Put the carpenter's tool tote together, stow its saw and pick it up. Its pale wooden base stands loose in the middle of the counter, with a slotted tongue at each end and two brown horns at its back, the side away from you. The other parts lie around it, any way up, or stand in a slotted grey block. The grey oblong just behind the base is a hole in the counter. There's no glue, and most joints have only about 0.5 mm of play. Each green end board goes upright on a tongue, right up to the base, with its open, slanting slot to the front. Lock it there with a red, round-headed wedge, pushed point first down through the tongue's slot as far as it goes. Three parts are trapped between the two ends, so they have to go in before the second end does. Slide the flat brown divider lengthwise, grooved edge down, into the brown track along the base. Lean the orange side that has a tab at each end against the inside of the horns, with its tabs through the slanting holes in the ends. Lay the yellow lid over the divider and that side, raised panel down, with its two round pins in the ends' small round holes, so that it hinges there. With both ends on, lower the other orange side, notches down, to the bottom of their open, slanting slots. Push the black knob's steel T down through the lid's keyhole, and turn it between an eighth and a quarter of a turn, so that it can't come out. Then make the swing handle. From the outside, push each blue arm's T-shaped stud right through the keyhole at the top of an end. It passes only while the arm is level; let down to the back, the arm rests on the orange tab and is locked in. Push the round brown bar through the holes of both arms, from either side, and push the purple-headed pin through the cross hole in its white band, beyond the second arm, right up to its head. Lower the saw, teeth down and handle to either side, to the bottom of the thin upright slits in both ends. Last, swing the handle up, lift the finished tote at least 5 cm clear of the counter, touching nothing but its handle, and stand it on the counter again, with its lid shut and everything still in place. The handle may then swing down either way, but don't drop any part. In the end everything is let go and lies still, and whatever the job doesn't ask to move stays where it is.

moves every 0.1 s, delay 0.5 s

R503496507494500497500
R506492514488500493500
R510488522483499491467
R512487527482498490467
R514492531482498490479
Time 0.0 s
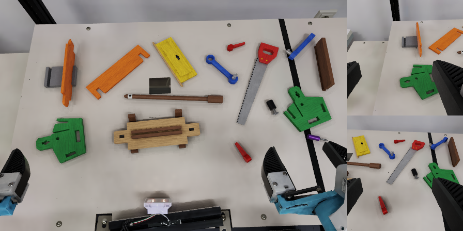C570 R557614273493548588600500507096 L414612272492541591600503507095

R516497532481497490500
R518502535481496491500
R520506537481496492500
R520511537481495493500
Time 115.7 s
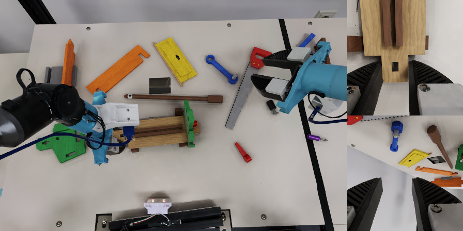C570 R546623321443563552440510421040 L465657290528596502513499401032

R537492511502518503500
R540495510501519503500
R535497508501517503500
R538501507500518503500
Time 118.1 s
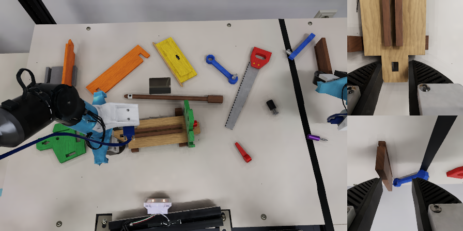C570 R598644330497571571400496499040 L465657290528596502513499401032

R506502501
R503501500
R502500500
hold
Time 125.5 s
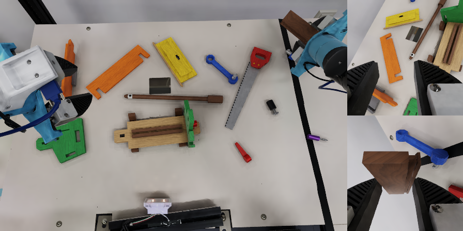C570 R584635355515560578453574452042 L455608305548569554548530418046

R476468508511489488490 L500500502
R471466508512487488490
R468465507512486488490
R471468505511487489490
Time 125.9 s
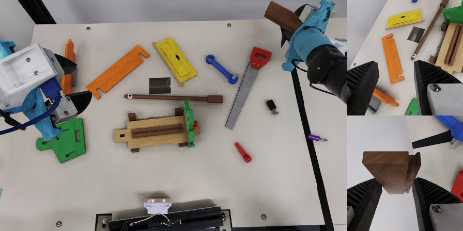C570 R573630359509552585475584451042 L454608305548569555549531418046

R467468503512487490490
R464467502512486490490
R467468501512487491490
R464468500512486491490
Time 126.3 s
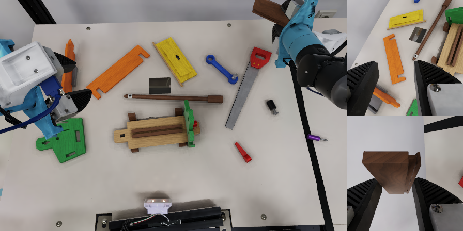C570 R564626361503545589490589455042 L454607306547568555550531419046

R462467498513485491490
R464469497512486492490
R462469495513486493490
R460469493513485493490
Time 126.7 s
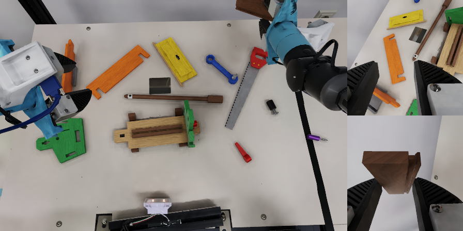C570 R553623362493539592505592461042 L454608306547568555550531419047

R461470492512486494490
R460471490512485493490
R460472488513485494490
R461473487513485494490
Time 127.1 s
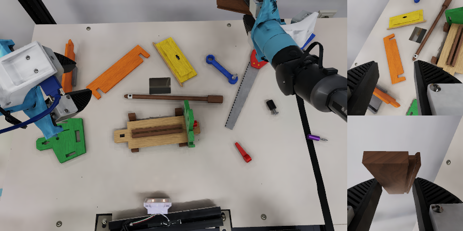C570 R541620362481533593518594470042 L454608306547568555550531419047

R460474484512484495490
R459475483512484495490
R460476482512484495490
R460477479512484496490
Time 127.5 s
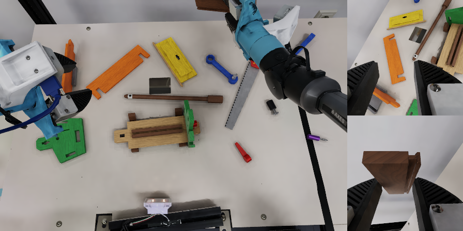C570 R528617359468527591528594481042 L454608306547568555550531419047

R461479477511484496490
R461481476511484497490
R462482474511484497490
R462482473511484497490
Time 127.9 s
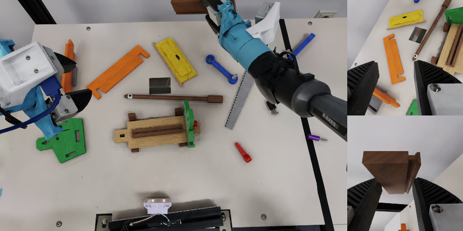C570 R515614355454522586535594495042 L454608306548568555550531419047

R463484472510484497490
R464486470510483497490
R466487468509483498490
R467489466509483498490
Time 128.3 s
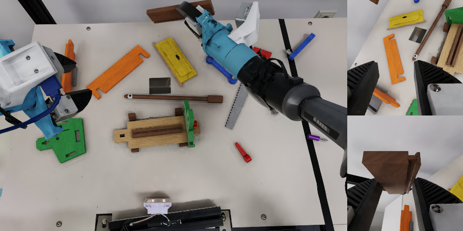C570 R502612348441518578538592508042 L454608306548568555550531419047

R478489476507488499490
R479489476507488500490
R477490472507487500490
R475491469507486500490
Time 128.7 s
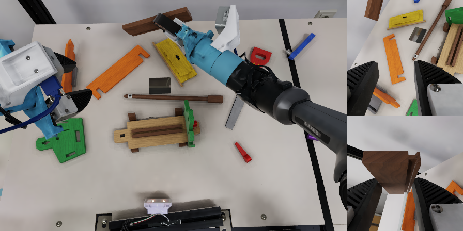C570 R489611339428515568538590521042 L454608306548568555550531419047

R480490474506489500490
R484491477506490500490
R488491480505491501490
R489491481505492501490
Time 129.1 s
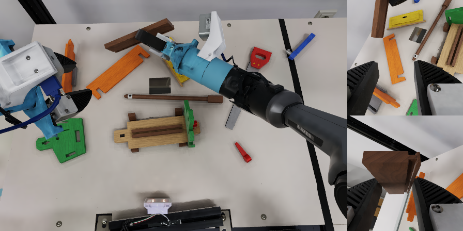C570 R481611331419513557536588531042 L454608306548568555550531419047

R491491482505492501490
R493491485504494501490
R494491488504495501490
R495491490504496501490
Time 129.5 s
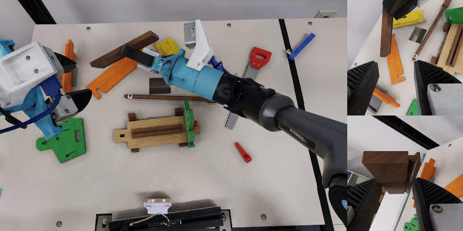C570 R474612323412513547532587537042 L454608306548568555550531419047

R496491490504496501490
R496490490504496501490
R496491491504496501490
R497490493504497501490
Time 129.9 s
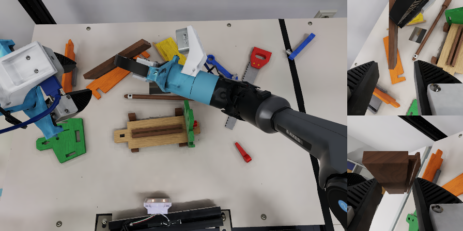C570 R471612318409512540529586541042 L454608306548568555550531419047

R499490496504498501490
R500489498504499502490
R501489499504499502490
R501489499504499502490
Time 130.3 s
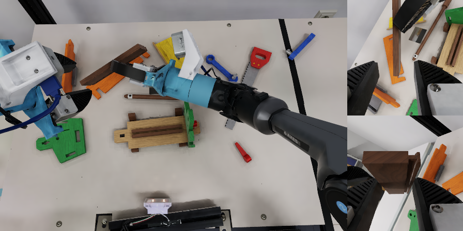C570 R469613315408512537528586542042 L454608306548568555550531419047

R501488499504499501490
R501490499503500501490
R501491500
R501492500
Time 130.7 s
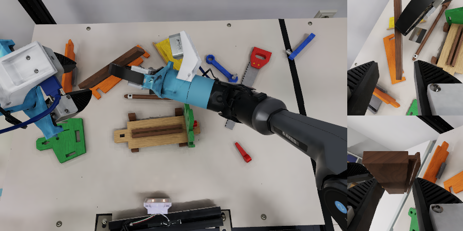C570 R468613314407512535527586543042 L454608306548568555550531419047

R501494501
R501496501
R500498501
hold
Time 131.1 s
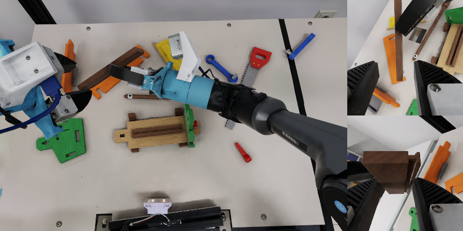C570 R468613314407511534527586544042 L454608306548568555550531419047

hold
hold
L503507505500499501484
L506513509500499501484
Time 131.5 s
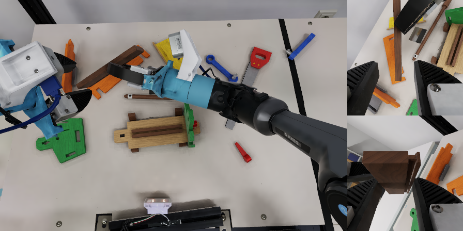C570 R468611313407510534526585546042 L454608306548568555550531419047

L506516510500498502490
L505516510
L504514508
L503511507
L503510506
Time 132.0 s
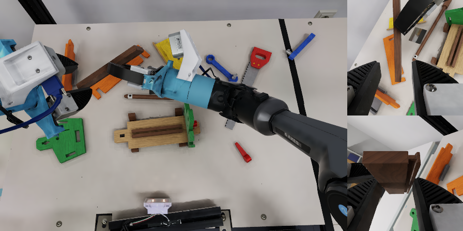C570 R468611313407510534526585546042 L455608307547568556550531419037

L503509506
L503508505
L503508505
L503506504
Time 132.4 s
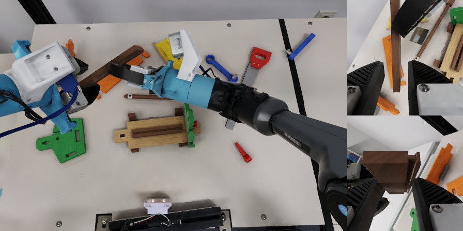C570 R468611313407510534526585546042 L457613310546569556551532420031

L502504502
L502502501
hold
hold
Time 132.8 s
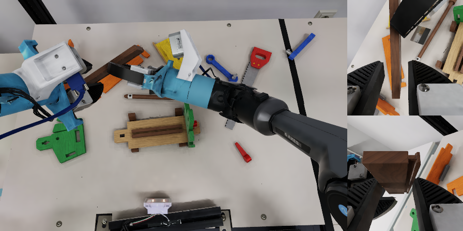C570 R468611314407510535526585546042 L458615312545569556551532420031

L501501500501500499469
L500501500501500499469
L500501500500500500483
L500500499500500500492
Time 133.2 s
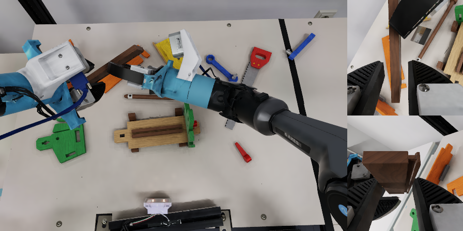C570 R468611314407510535526585546042 L459616313545569556551532420031

L500500499500500500492
L500500499500500500492
hold
hold
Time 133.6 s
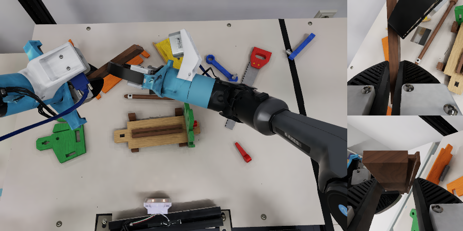C570 R468611314407510535526585546042 L459616313545569557551532420010

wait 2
R500500500500500500515
R500500500500500500515
R500500499500500500512
L500497501
L500497502
L500497502
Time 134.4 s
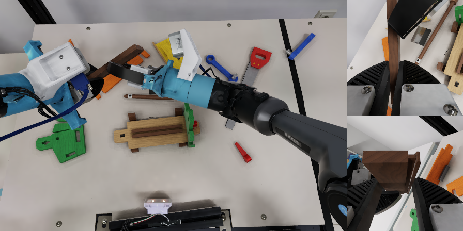C570 R468611314407510535526585546043 L459617313545569557551532420010

L500497502
L500497501
L500497501
R513501495 L500497501
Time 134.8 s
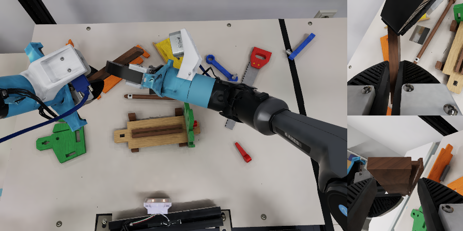C570 R468611314407510535526586545056 L459617312545569556551532420010

R525500491 L500498501
R528501489
R526502490
R527504495497505497500 L495513494496504504492
R531506501495512496500 L491526487491507509492
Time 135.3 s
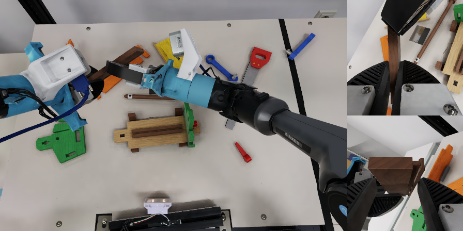C570 R468610314407510535526585546056 L459617312545569556551532420010

R526507504495512496500 L491528486491508509492
R528511514493516495500 L486534481488510511492
R531513521492519494500 L483537478486511512492
R526512519493517495500 L485532480487509510492
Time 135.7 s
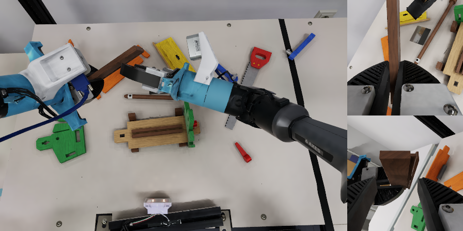C570 R476609311407509536526585546056 L459617312545569556551532420010

R529514520492518495500 L483533477486510511492
R532515521491519495500 L480533474485511511492
R527514518492516495500 L483527477487509509492
R530515518491517496507 L481528474486510509492
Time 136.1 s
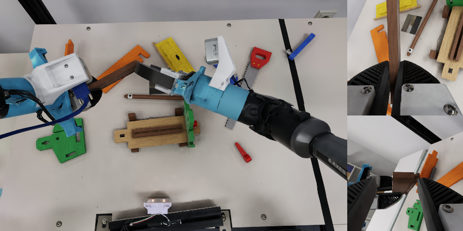C570 R484609312413513547534585539056 L457623308543577547542529414010

R533517519490518496507 L479529471484511510492
R529516515491515496500 L482525474486510508492
R531517514490516496500 L484530472485510508492
R533518513489517496500 L486534471483510508492
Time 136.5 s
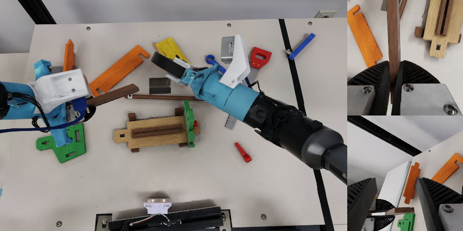C570 R493610318424520561544586526056 L451632302539586532531521407010

R529516510490514497500 L488532474485509507492
R532518509488516497500 L491524479488507505492
R536519509486518498500 L494514484492504503492
R540521507483520499500 L496509488494503502492
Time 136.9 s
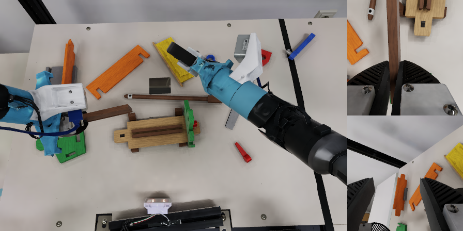C570 R501613323436527572549586512062 L446639295533593518521511403010

R540522505482521499500 L497508489495502501492
R538520502482520500500 L497508489495502501492
R536520499481520501500 L498508490495502501492
R532520494481518502500 L498507491496502501492
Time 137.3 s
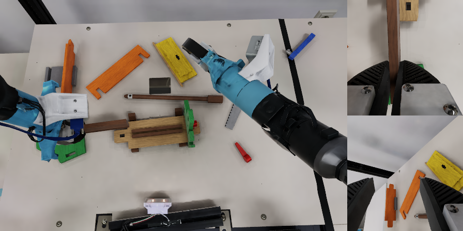C570 R510616326449536578552585495062 L443645291529596507515503401010

R529520491480518503500 L498505493497501501492
R524520486479517504500 L499502496
R521519483478516505500
R516518479477514506500
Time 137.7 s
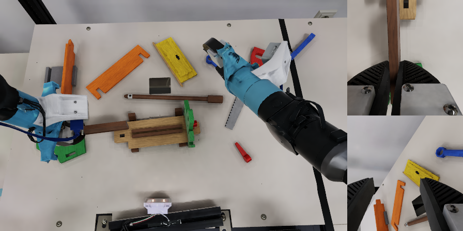C570 R521622327466551579548581468062 L443646290528596505514502401010

R511517477477513506500
R505515474476511507500
R501513472476510507500
R496510470476508509500
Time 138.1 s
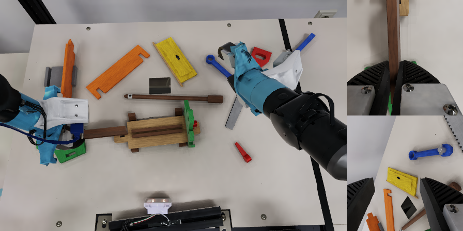C570 R529628324478566572538574444062 L443647288527596502513499401010

R492508468476507510500
R487505467475505511500
R483502466475504511500
R478498467475502512500
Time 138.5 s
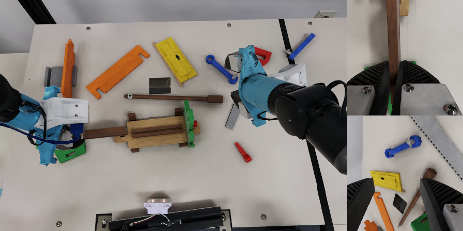C570 R532632317482580557524560424062 L443647288527596502513498401010

R476497467475501512500
R475495470476499512500
R477494474479498511500
R480494478482498509500
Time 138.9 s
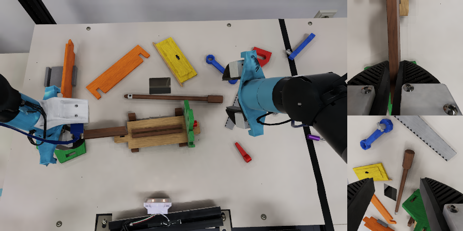C570 R528632308475589539512542410062 L443647288527596502513498401010

R488498484487499505500
R490500489488499504500
R490500492489499504500
R490500494489499504500
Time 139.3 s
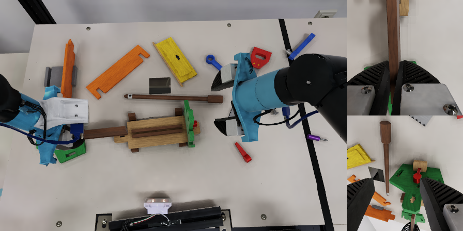C570 R520628299463591519506523403062 L443647288527596502513498401010

R491501493490498504500
R492501494490498503500
R493501494491498503500
R493501494491499503500
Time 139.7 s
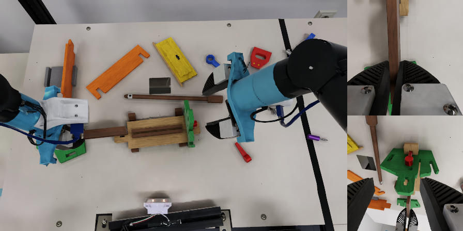C570 R515625296456589509507514401062 L443647288527596502513498401010

R494501494492499503500
R496503494493499501500
R499504495494499500500
R500504495495499500500
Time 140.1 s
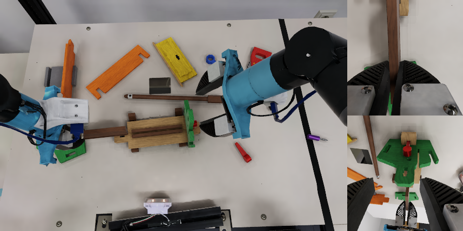C570 R512624296451587503508508401062 L443647288527596502513498401010

R500504495495499500500
R501505495495500499500
R501505495495500499500
R501504496496500499500
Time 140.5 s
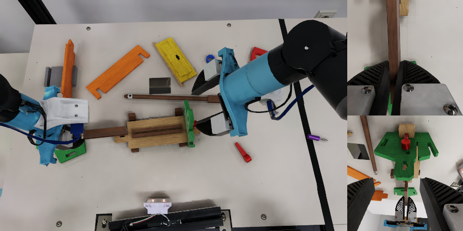C570 R510623296449586500508505400062 L443647288527596502513498401010

R501502497
R501501499
hold
hold
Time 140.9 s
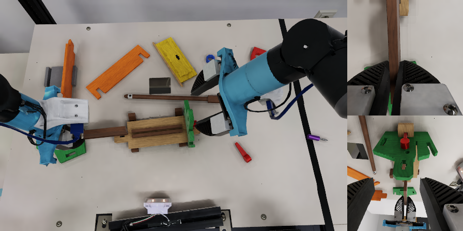C570 R510623295448586498509503400062 L443647288527596502513498401010

hold
hold
R498507499498498499488 L502502500
R495513497496497499488 L504504500
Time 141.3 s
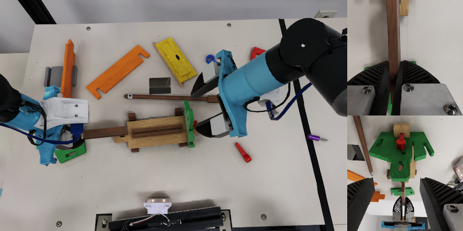C570 R510624295449586496509500400062 L443647288527596502513498401010

R495512497497497499493 L504504500
R494511497 L503504500
R493510497 L502504500
R492511498 L502504501501499499492
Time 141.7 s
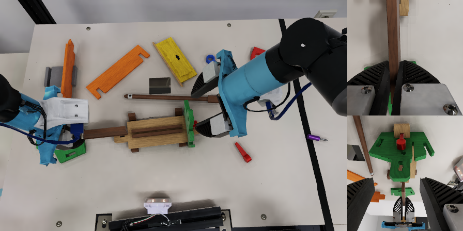C570 R510624295449586495509500400060 L443647288527596502513498401010

R493512499 L502504501
R493512499 L502503501
R493511499 L503502501
R492511499 L504502501
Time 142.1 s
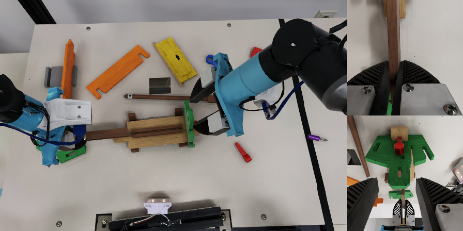C570 R509627294450586492510496401051 L444648287527596501512497401010

R493510499 L504502501
R494507500 L503502501
R495504499 L502502501
R496503499 L502502501
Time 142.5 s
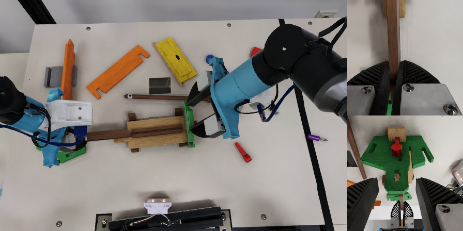C570 R508630294451586491511495401051 L444649287527596501512498401010

R496503499 L502501502
R497502499500500501460 L502501502
R497502500500500501460
R498501500500500500463
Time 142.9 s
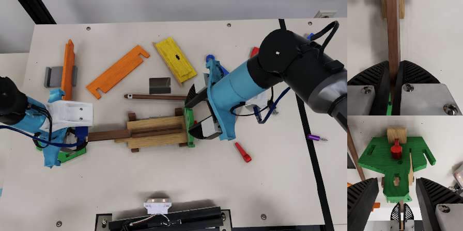C570 R507632294451587491511495401051 L444649287527596501512498401010

R499501500500500500470
R499501500500500500469
R499501500500500500469
hold
